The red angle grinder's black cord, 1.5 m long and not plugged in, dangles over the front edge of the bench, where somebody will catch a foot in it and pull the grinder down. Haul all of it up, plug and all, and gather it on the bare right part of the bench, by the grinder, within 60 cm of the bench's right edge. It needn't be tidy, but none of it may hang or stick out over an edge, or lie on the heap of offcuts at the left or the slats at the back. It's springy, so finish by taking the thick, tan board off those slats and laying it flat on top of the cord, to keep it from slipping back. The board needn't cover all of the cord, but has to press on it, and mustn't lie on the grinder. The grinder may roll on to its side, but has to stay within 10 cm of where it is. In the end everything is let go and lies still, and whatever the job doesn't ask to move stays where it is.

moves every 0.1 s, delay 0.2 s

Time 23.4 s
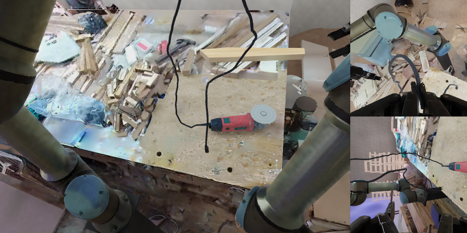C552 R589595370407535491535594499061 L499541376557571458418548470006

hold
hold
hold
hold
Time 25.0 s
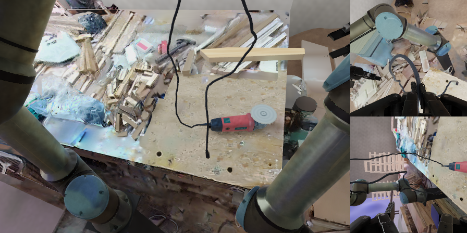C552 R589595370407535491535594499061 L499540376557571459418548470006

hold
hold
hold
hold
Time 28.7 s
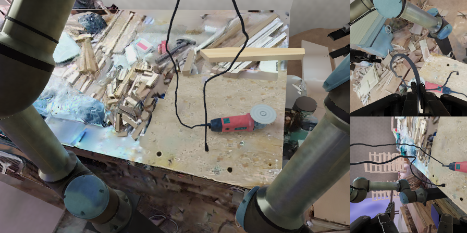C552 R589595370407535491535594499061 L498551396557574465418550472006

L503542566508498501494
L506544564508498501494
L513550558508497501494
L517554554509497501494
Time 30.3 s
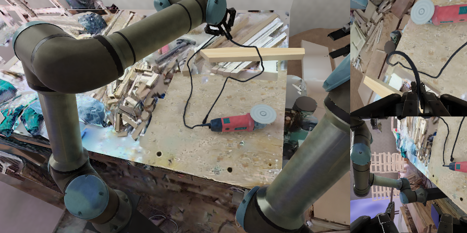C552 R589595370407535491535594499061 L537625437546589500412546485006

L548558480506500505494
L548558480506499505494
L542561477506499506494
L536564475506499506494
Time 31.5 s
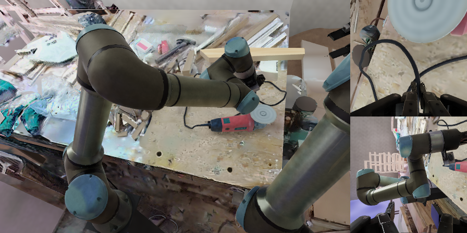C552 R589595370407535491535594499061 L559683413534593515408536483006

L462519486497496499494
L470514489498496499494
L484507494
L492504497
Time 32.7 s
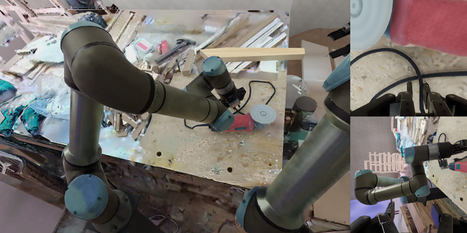C552 R589595370407535491535594499061 L542693406535593514411538474019

hold
hold
hold
hold
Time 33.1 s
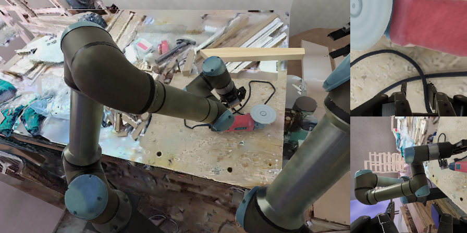C552 R589595370407535491535594499061 L542693406535593514411538474035

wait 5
R500504511504498497500 L496489498500502500500
R499508521509495493500 L492477496500504500500
R498516540517491486506 L484456493501507500500
R498520549521488481506 L479445492501509500500
R498525561525486477511 L472434492502511500500
R498526564526485476506 L469432494502512500500
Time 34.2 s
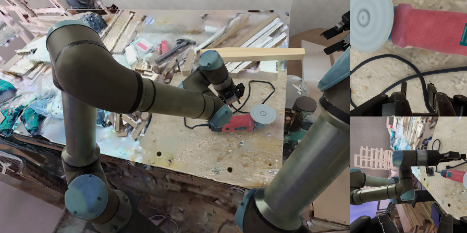C552 R588598377410543490542590510061 L540686405535593513410537478035

R498528567527484476510 L464432498502512500506
R499527567527484476505 L461434501502512501506
R498528567528484475510 L456437507502512500506
R497528567528484475506 L453439510502513500500
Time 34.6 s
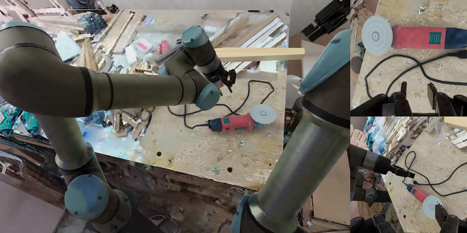C552 R588608402431573495561561550074 L527660403536593509407537494038

R493529565528483475511 L448445517502512500500
R491527565528483475506 L447448520502512500500
R487530562519484477506 L444453523502512500500
R485531561511485479500 L443454524501512500500
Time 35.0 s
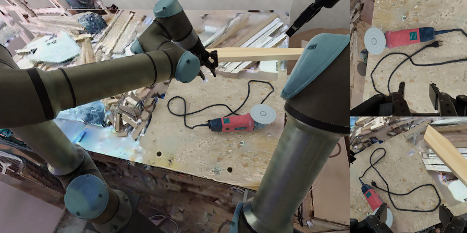C552 R586619427456589512560519577085 L509639407537593506407536509041

R481534559504485481500 L442455525502512500500
R479537558503485481500 L442455525502511500500
R476537556502485481500 L444457524502511500500
R475538555502485481500 L446458523501511500500
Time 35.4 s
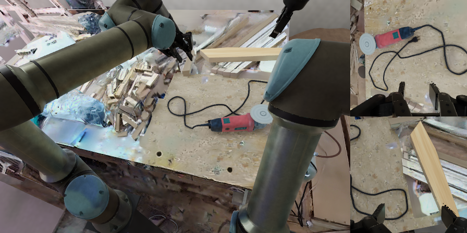C552 R582629446475595520547494588088 L491625414537593502409536522041

R476541553502485481500 L456467519501509500500
R479545551501486482500 L465474515501507500500
R485548543499490489500 L482487508501503500500
R489549536496495496500 L493494504
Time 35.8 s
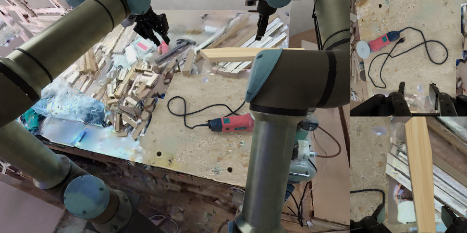C552 R572644468497598520525481595088 L470609423537593499413535535041

R494542523495498500500
R496532517496499500500
R499518506
R499507503
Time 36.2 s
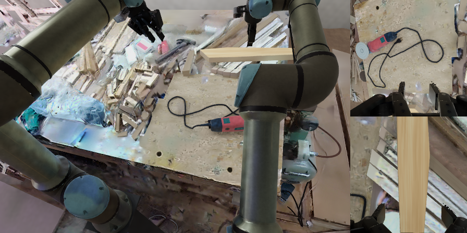C552 R568659480502599517517483597088 L467606424537593499414535537041

hold
R500497501
hold
hold
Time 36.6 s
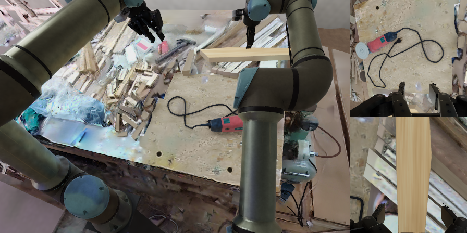C552 R568663482502599515516485598088 L467607424537593499414535537041

hold
hold
R500512501
R501523503
R501534505
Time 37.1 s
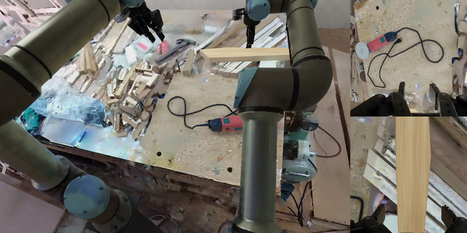C552 R568663482502599515516485597088 L467607424537593499414535537041

R501537506
R501533506
R501528505
R501523504
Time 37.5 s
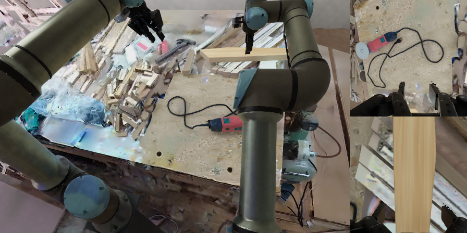C552 R568673483502599515516485598088 L467607424537593499414535537041

R501523504
R501521503
R501519503
R500511502
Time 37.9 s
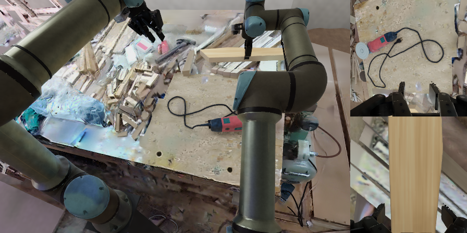C552 R568683485502599515516485598088 L467607424537593499414535537041

R500505501
R500500501501500500460
R500500500501500500460
R500498501501500500460
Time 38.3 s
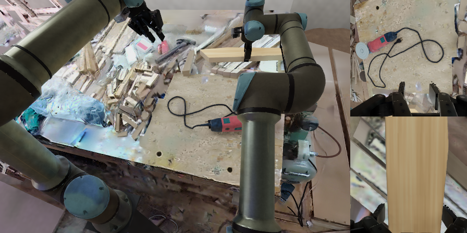C552 R568687485502599515516485598088 L467607424537593499414535537041

R500496501500500500460
R500496501500500500460
R500501500500500500460
hold
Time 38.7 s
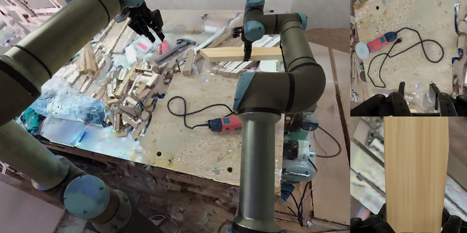C552 R568686485502599515516485597076 L467607424537593499414535537041

hold
R500496501
R500497501
R500498500
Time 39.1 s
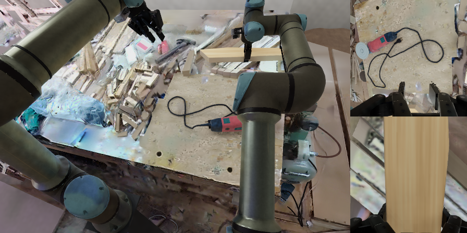C552 R568688485502599515516485598076 L467607424537593499414535537041

hold
hold
hold
R500488498
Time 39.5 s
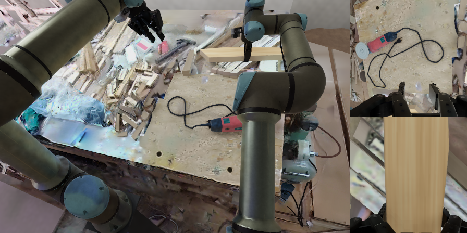C552 R568687485502599515516485597076 L467607424537593499414535537041

R499476496
R497460489
R494455485
R485457473499501500490
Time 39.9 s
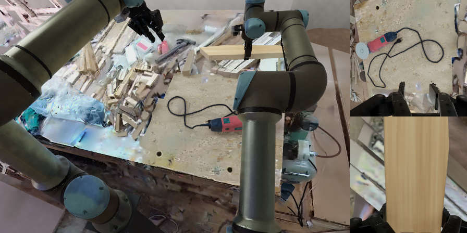C552 R568682484503599515516485597076 L467607424537593499414535537041

R478463465
R468478452
R463487447499500500490
R458498443
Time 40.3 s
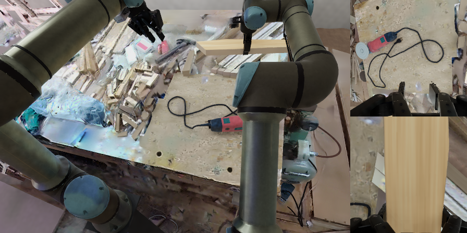C552 R563667474503599514517485597076 L467607424537593499414535537041

R459498444
R459500443499500500490
R459500443
R458500443499501500490
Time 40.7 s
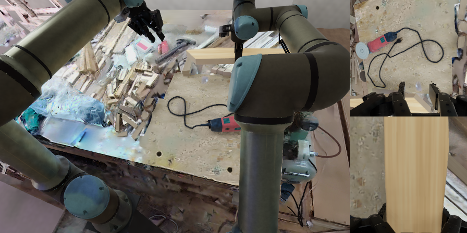C552 R548665454502599513517486598076 L467607424537593499414535537041

R459500443
R463508448499501500490
R467516452
R478531467
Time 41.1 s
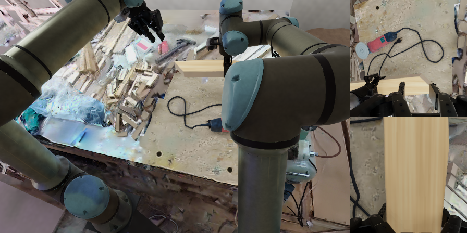C552 R535665436502599512518487598076 L467607424537593499414535537041

R487539477
R496545490
R497547491
R499539494
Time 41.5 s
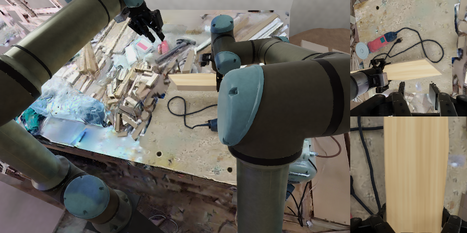C552 R526675423502599512518487598076 L467607424537593499414535537041

R500531495
R500524496
R500523497
R500521496
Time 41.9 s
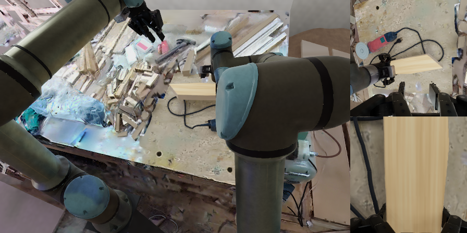C552 R526687421502599512518487598076 L467607424537593499414535537041

R500520497
R500514497
R500509498
R500504498
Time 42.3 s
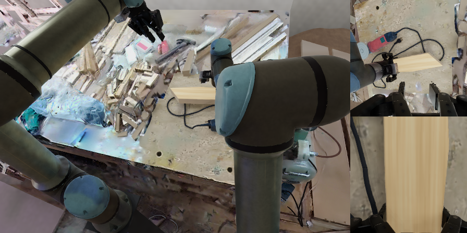C552 R526693420502599512518487598076 L467607424537593499414535537041

R500504498
R500503498
R499501499
hold
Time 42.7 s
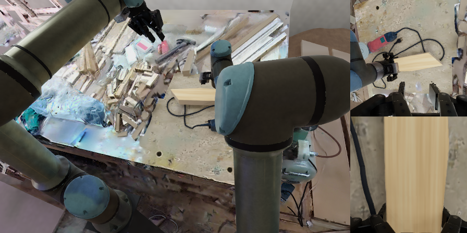C552 R526695420502599512518488598076 L467607424537593499414535537041

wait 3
R500502499
R500504498
R499505497
R499505496
R499504497499500500514
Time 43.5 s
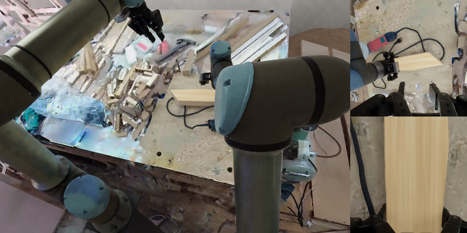C552 R525696419502599512518488598076 L467607424537593499414535537041

R500502498499500500512
R500501499499500500512
R500500499500500500508
hold
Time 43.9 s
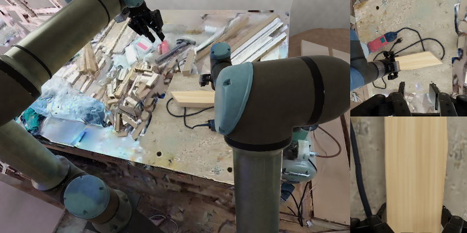C552 R525697419502599511518489598084 L467607424537593499414535537041

hold
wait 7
R499489499
R499477498
R500457495
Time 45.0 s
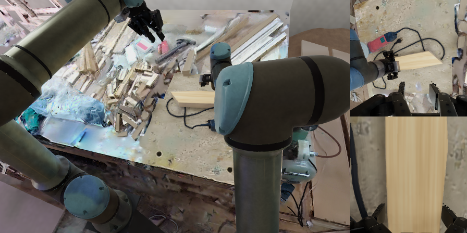C552 R525697418502599511518489598088 L467607424537593499414535537041

R501446494
R510436490
R518434488
R532437483
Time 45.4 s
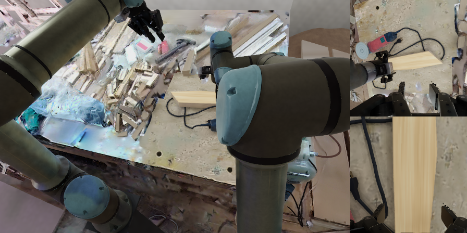C552 R525682416502599511518489598088 L467607424537593499414535537041

R539442482
R549450479
R552454478
R552458478
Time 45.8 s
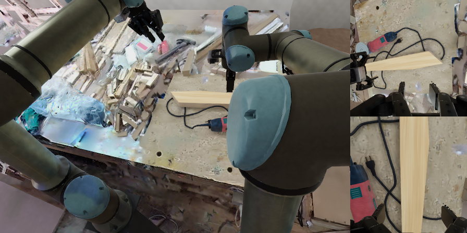C552 R537659411503599511518488598088 L467607424537593499414535537041

R549459479
R539467484
R531473488
R516486494
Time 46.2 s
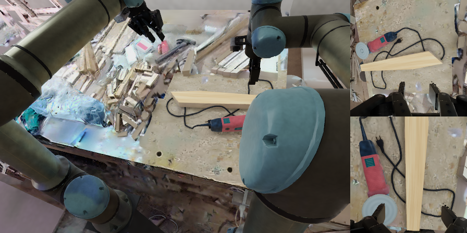C552 R554644403503599511518489598088 L467607424537593499414535537041

R508494497
hold
hold
hold
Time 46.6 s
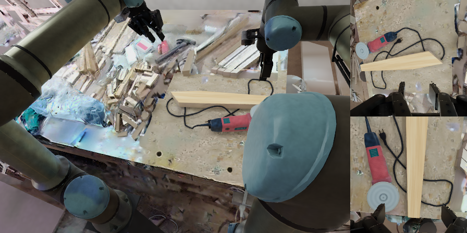C552 R560639401503599511518489598088 L467607424537593499414535537041

hold
hold
hold
hold
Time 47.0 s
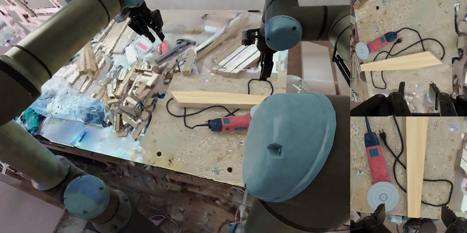C552 R560639401502599511518489598088 L467607424537593499414535537041

hold
hold
hold
hold
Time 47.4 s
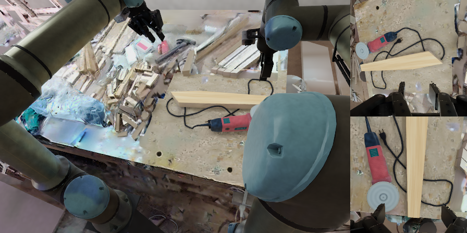C552 R560639401502599511518489598088 L467607424537593499414535537041

hold
hold
hold
hold
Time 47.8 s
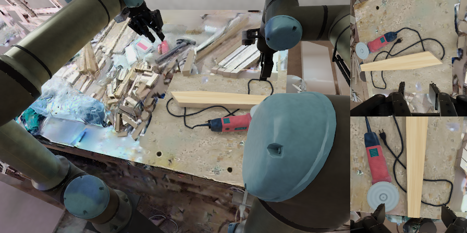C552 R561639401502599511518489598088 L467607424537593499414535537041

done
